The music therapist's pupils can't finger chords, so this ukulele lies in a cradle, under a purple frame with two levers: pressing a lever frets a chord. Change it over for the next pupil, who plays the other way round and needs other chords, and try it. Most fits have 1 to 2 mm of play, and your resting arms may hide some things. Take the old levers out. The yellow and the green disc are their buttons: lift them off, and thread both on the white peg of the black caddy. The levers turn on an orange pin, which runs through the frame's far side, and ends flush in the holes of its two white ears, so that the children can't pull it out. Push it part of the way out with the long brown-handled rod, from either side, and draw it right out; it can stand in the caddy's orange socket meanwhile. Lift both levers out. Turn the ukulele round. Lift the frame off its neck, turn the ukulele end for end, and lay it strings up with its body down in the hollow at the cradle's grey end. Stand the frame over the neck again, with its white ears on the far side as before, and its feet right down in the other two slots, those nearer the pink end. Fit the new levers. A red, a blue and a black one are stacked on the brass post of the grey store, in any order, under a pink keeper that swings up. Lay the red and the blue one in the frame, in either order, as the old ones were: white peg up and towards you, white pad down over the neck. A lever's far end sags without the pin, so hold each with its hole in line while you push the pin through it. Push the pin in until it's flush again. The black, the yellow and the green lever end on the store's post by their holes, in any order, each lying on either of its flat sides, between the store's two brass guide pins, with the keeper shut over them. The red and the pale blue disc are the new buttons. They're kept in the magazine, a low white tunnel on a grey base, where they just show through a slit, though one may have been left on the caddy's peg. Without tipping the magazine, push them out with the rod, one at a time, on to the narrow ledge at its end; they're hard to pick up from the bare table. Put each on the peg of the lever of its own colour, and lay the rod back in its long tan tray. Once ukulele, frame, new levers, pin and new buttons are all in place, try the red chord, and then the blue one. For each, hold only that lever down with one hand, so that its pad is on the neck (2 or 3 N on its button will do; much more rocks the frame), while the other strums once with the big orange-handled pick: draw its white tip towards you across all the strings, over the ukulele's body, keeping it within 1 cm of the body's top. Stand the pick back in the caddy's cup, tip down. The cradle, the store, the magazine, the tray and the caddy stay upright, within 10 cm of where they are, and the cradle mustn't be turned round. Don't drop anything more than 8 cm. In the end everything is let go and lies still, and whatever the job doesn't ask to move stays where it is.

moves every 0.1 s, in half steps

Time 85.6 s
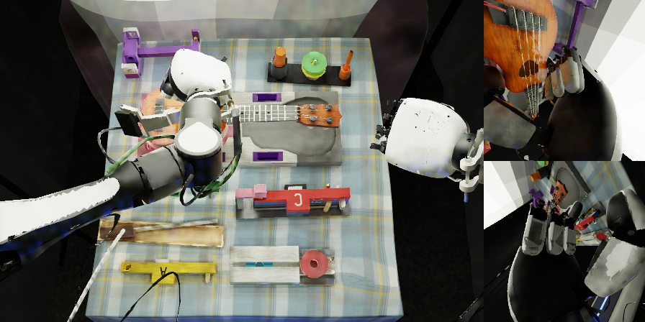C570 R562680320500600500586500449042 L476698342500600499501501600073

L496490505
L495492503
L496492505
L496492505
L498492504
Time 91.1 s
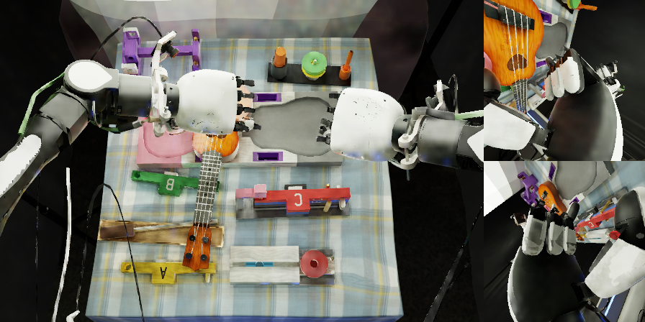C570 R540684325498600491591498458062 L484696342514599503599486503084

R368524536490478503525 L403476524507438484500
R367526534489480504520 L398490516502440492500
R366526532489480504520 L413484514500442496500
R366526532487478505514 L421484512496442498500
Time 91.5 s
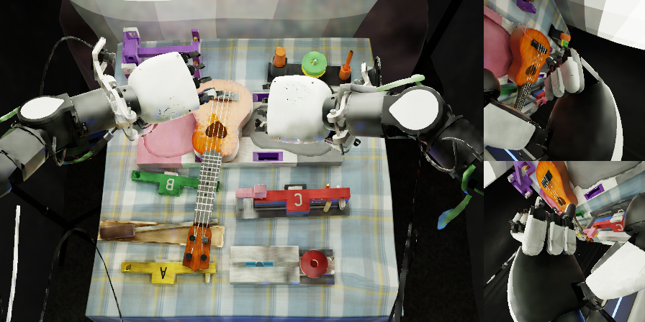C570 R518689332497599484595498469081 L469692347518598512588478542085

R366526532487478505510 L425482514494444497500
R367526534489480504507 L426482513491446496500
R368526531489482504505 L420480517486440499500
R371526529489482504500 L409474523482434501500
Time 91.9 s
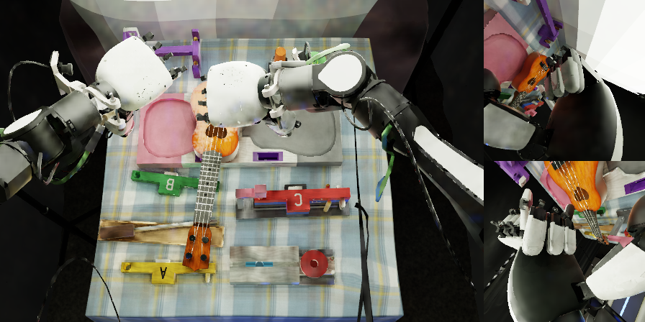C570 R495693339496597476598500480085 L455690350515598511564482574085

R406532518492486502500 L410468528483440507500
R442540508494492501500 L415468525482450513500
R477532500496496500500 L418468527478450501500
R496516500 L420468530476446486500
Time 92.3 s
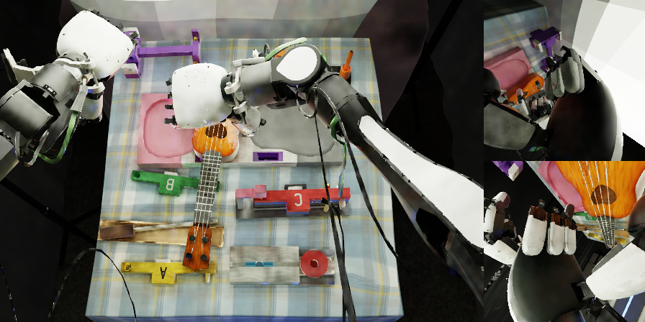C570 R485699340496596472599500486085 L439686353510600500534497594085

L446478522484466489500
L475488512495488496500
L499496505
L504496502
